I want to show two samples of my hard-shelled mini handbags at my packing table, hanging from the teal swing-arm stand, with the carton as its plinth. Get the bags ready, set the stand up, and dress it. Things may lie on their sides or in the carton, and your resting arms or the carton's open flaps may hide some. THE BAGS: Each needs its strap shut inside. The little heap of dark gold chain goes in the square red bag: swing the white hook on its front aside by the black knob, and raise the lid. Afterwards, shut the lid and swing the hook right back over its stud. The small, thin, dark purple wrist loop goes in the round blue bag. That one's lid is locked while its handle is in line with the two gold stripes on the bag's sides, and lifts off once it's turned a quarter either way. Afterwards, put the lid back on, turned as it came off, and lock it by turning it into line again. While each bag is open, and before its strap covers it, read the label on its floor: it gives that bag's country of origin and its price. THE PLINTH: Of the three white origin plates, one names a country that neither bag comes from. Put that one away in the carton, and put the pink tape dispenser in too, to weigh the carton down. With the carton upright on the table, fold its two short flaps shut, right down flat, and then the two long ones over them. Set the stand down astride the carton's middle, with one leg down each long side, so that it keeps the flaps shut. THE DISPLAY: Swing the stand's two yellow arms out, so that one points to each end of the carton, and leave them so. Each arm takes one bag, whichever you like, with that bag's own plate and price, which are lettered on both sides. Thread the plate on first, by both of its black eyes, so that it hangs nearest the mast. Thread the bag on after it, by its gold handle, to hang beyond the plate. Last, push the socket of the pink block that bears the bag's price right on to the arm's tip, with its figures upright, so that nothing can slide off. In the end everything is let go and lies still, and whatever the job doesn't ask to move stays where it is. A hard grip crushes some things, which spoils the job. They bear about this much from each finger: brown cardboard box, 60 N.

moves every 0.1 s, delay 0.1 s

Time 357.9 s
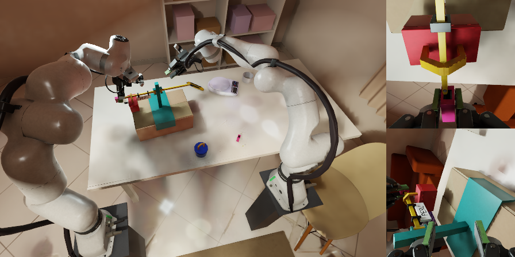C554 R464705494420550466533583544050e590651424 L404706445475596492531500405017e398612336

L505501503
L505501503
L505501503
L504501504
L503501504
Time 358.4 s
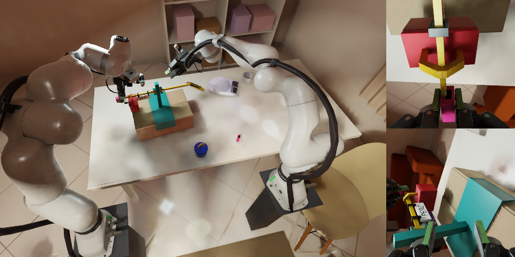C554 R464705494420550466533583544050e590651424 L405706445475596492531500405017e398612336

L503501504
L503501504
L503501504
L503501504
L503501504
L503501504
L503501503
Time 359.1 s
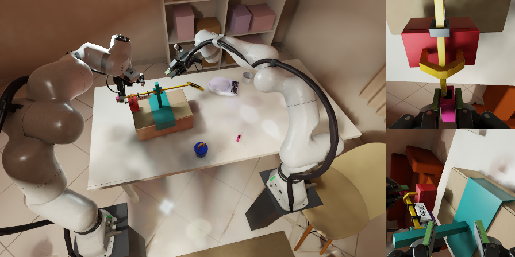C554 R464705494420550466533583544050e590651424 L405706445474596492532500405017e399612337

L503501501
L503501500
L503501500
L502501500
hold
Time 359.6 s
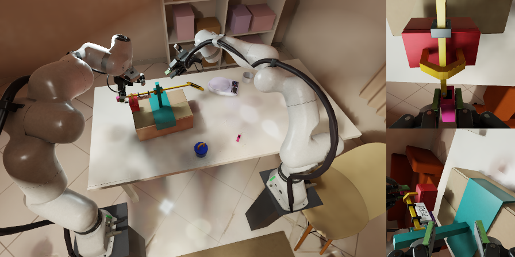C554 R464705494420550466533583544050e590651424 L405706446474596492531500405017e399613337

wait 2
L498500499
L495500498
L495500498
L495500498
L495500498
L495500498
L495500498
L495500498
L496500498
L497500498
L498500497
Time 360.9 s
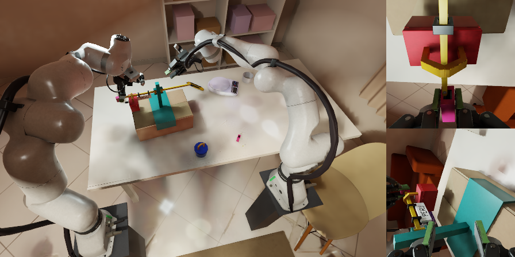C554 R464705494420550466533583544050e590651424 L404707446475596492532500405017e399613337

L499499497
L499498498
L499498498
L499498499
hold
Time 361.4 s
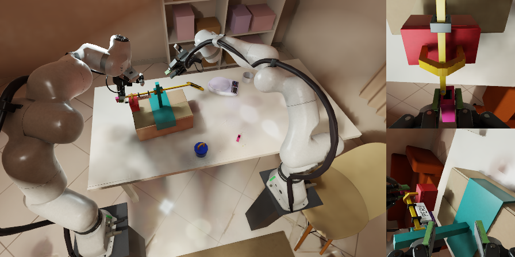C554 R464705494420550466533583544050e590651424 L404706445475597492532500405017e398612337

hold
hold
hold
L498501502499501500490
L497501503499502500490
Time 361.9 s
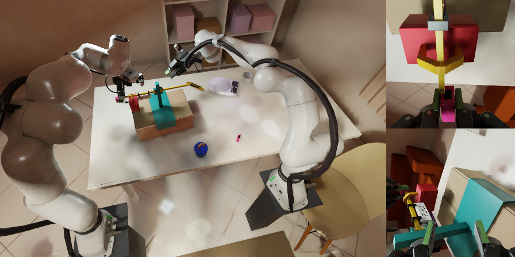C554 R464705494420550466533583544050e590651424 L404706445475597492531500405017e398612336

L497501504
L497501505500502500490
L498502504
L499502504
L499502503
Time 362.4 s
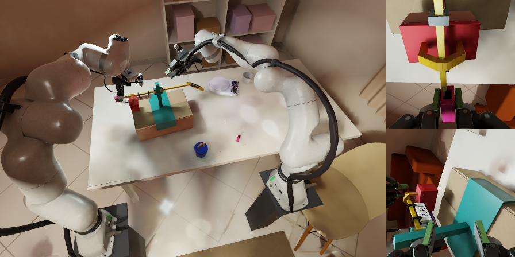C554 R464705494420550466533583544050e590651424 L403706446475597492529500404017e398612336

L499502502
L499502502
L499502502
L499501502
L500501502
L500501502
L500501502
L501501502
L500500502
L500499502
L500498502
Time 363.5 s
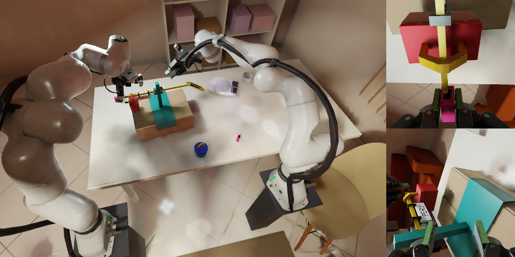C554 R464705494420550466533583544050e590651424 L403707446475597492529500404017e398612337

L501498502
hold
hold
hold
hold
hold
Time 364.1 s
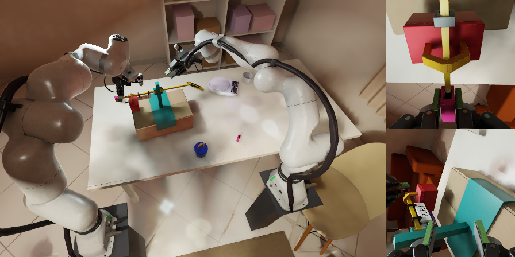C554 R464705494420550466533583544050e590651424 L403707447475597493529500404017e398612337

hold
L499499498
L499499498
L500499499
L501499499
L502499500
L503499500
L503500500
L502500500
L502501500
L502500500
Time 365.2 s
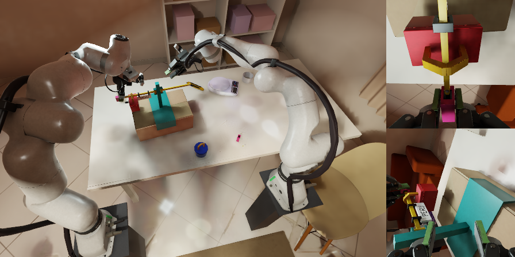C554 R464705494420550466533583544050e590651424 L404706447475597493528500404017e398613337

L502500500
L503500500
L503500501
L503501501
L503501501
L503501500
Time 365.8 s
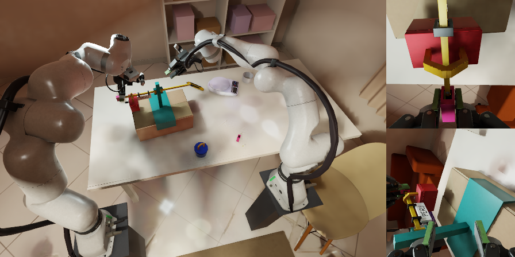C554 R464705494420550466533583544050e590651424 L405706447475597493528500404017e399613338

L503501500
L503500500
L503500500
L502500500
L502501499
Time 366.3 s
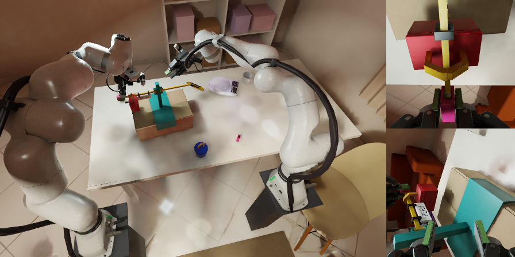C554 R464705494420550466533583544050e590651424 L405706447475597493528500404017e399613338

L502501499
L502501499
hold
hold
hold
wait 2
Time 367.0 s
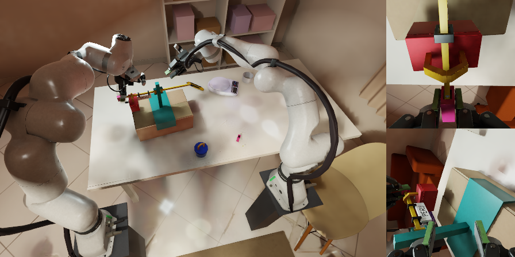C554 R464705494420550466533583544050e590651424 L406706447475596492529500404017e399613338

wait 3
L501500501
L503500501
L506500502
L507500502
L508500503
L509501503
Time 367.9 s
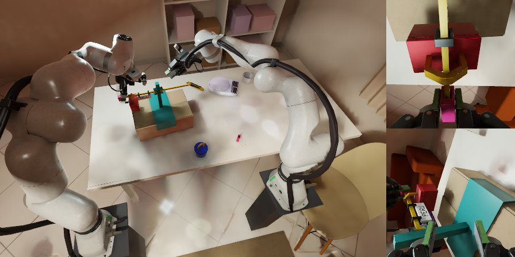C554 R464705494420550466533583544050e590651424 L407706447475596492529500404017e399613339

L509501503
L507501502
L504500501
L503500501
L502500501
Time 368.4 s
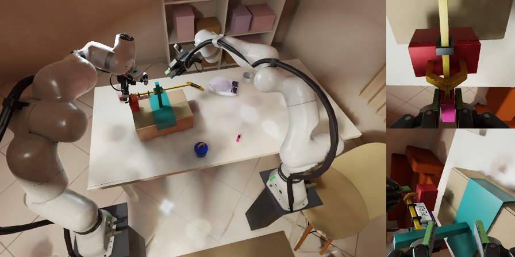C554 R464705494420550466533583544050e590651424 L408706448475596492529500404017e400614339

L502500501
L502501501
L502501501
L502501501
L502501501
L502501501
L502501501
L502501501
L503501501
L505501501
L505501501
L505501501
L504501500
L504501500
L504501500
L504501500
L504501500
L503500499
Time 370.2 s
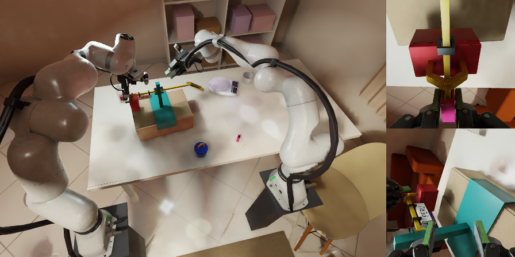C554 R464705494420550466533583544050e590651424 L409706449475597492529500404017e400614340

hold
hold
hold
hold
R514504503502499500500 L499500500500500500521
R529507505505497499500 L499500500500500500521
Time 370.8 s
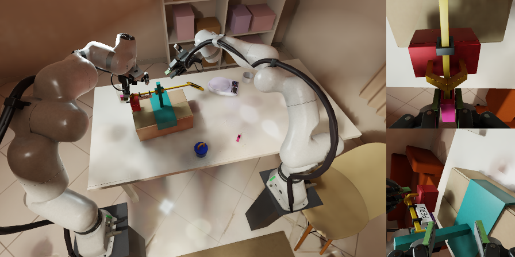C554 R464705494420550466533583544050e591651424 L410706449475597492529500404017e400614340

R543511507508495499500 L499500500500500500521
R541509504507496499500 L495499501500500501512
R546508500507494498500 L492498501
R548507496508493497500 L492498501
R553508495509492497500 L492498501
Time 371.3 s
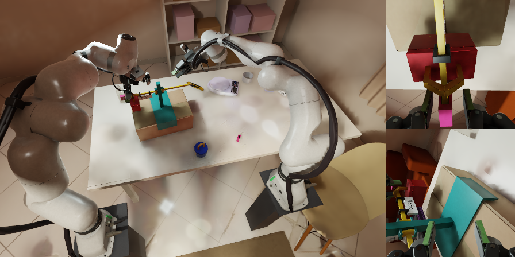C554 R474709499420551468531580552050e596650426 L412707448476597492529499404038e401614340

R546506493507493496500 L493499500
R549507493507492496506 L498487501500500500500
R551509493508492496506 L503475502500500499500
R556511494509491495500 L507464502499499498500
R549510493507492495500 L508468500
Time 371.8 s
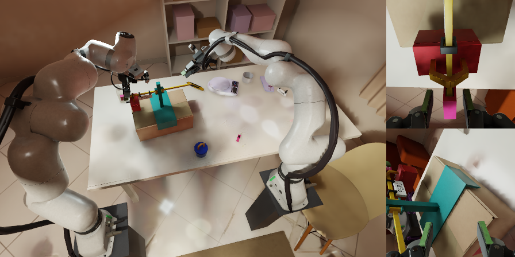C554 R488712502422554468527574561056e602645425 L410704450476597492530500405038e400614340

R551510493507492495500 L509474498497497493500
R552510493508491495500 L510481497496495489500
R556511494509491495500 L509484498495493486500
R548508493507492495500 L506488499496495489500
R550508493507492495500 L506491502496495488500
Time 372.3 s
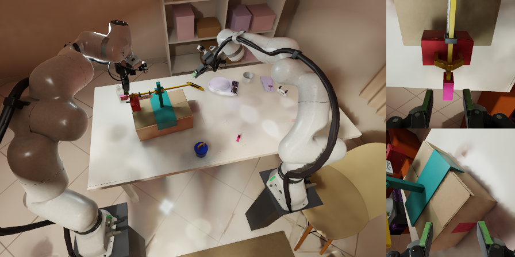C554 R503716504425558469523568570056e608642425 L413694450485598489537495407038e399614341

R551509493508491495500 L509494503496495487500
R556510494508490495500 L511495505495494485500
R548508493506492496500 L509497505496496488500
R549508494506492496506 L509497506496496488500
R551509494507491496506 L512498507496496487500
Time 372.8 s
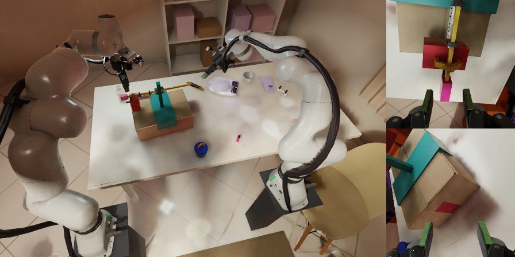C554 R517720506428562469519561577056e614639424 L414692451501599486544487411038e398616343

R555510495508490495505 L514498508496495485500
R547507493506491496500 L511498508497497488500
R548507494506491496500 L511500509497496487500
R550507494507491496500 L514500511497496486500
R555509495508490495500 L516500512496495484500
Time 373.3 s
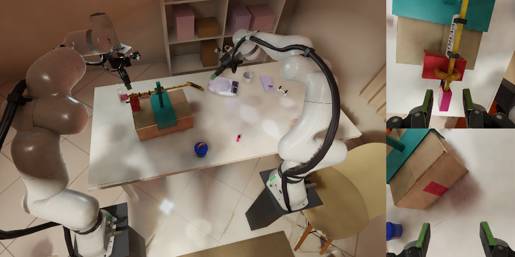C554 R531724509431566470514553584062e618638424 L418691454516597483549477416038e396618347

R547506493506492496500 L513501510497497487500
R548506493505491496500 L514502512497497487500
R549507493506490496500 L517503514497496486500
R554508494507490496500 L521504516497496484500
R546506494505491496500 L517503513497497487500
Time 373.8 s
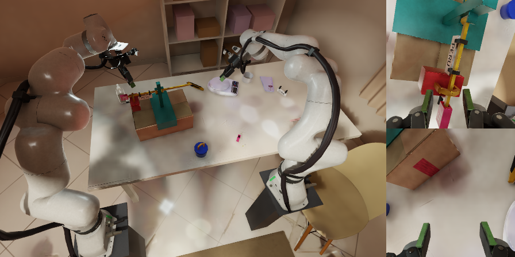C554 R546728511434569470507545589062e622638424 L422692458533593483551467421038e394621351

R547506494505491496506 L517505515497497487500
R549506494505490496506 L519506517497496486500
R553507495506490496505 L522507519497495484500
R545505495505491497500 L518507516497496486500
R546505496505491497500 L519509517497496486500
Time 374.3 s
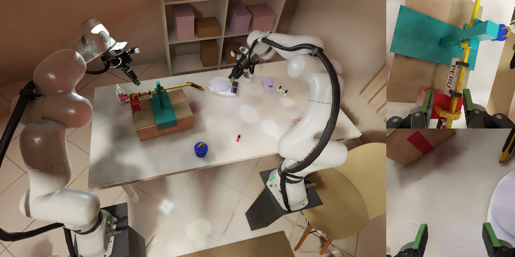C554 R561732513438573471500537593068e627638423 L428694464548586482550456425038e393626357

R548506496505490497500 L521510519497496485500
R552508497506489497500 L524511522497495484500
R543505497504491497500 L519509519498496487500
R545506498504491497500 L519512521498495486500
R546507500504490497500 L520513522498495485500
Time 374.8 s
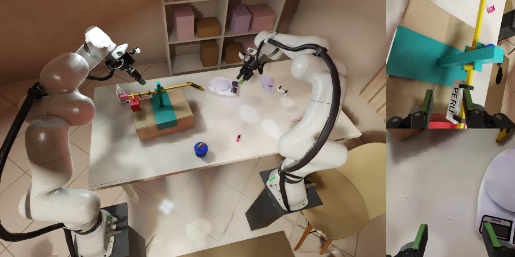C554 R576735514442576472493530595068e631638423 L434699469562576482546446430038e391632363

R550508501505489497500 L523516525498494483500
R542507501504491498500 L518514523499495486500
R543508502504491498506 L518518524500495486500
R545509503504490498506 L519519525500495485500
R550511504504489498505 L521521527500494483500
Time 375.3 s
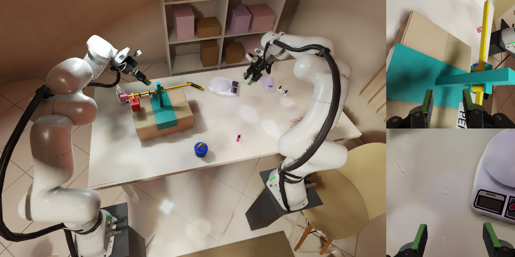C554 R590738516446580473485523596072e634639423 L440705475575564483540436435038e389640369

R542508503503491499500 L516518523500495486500
R543509504503491499500 L515521524500495486500
R545510504503490498500 L515523525500495485500
R550511505504489498500 L517525527500494483500
R541508503503491498500 L514522523501495486500
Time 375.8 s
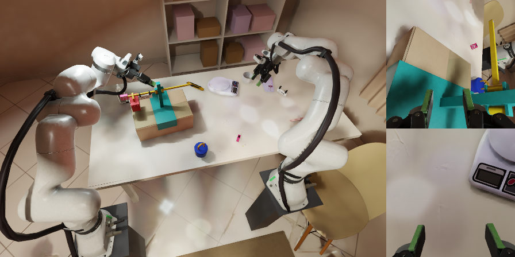C554 R605742518450582473476516596074e638642425 L446713481585550486533428439038e387649375

R543508504503491499511 L509514518501496490500
R545509504503490498511 L505505513502498494500
R550510505504489498509 L503497511503498497500
R542508503502491498500 L502494508503498498500
R543509504502491499500 L502495506502498498500
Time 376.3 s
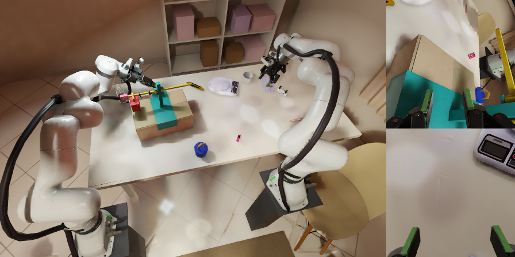C554 R620746521454585474466511594085e642646426 L449718485590543488528425441038e386657378

R545509504503490499500 L502497505
R550511506504489498500 L501499504
R542508504502491498500 L501500502
R544509504502491498500
R545509505502490498500
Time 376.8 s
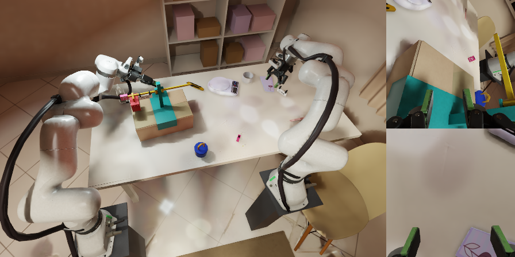C554 R634750523458587475458506590085e646652428 L449717487590541490528425440038e386657378

R550510506503489498500
R542508504502491499500
R544509505502491499500
R545509505502491499500
R545509505503491498500
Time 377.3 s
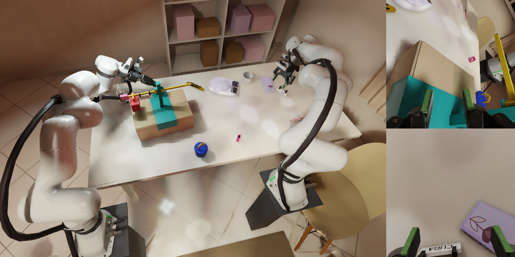C554 R648753525462589475448502586085e649660430 L449718487591541490527425440038e386658378

R542509505503491498500
R530506503501494498500
R523508501500495499500
R518511500500496499500
R516513499500496498500
